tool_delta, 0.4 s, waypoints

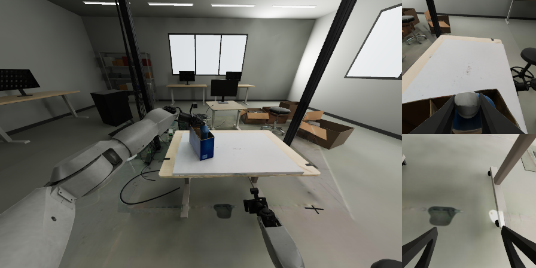R 341 743 443, 8 60 80, 99 -15 2, 89. L 14 282 663, 92 36 15, 16 -1 -99, 32. Base. Camera 517, 0 48 88, 100 0 0

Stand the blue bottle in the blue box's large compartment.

R500500500500500500499 L482501506500500501486 B499500500
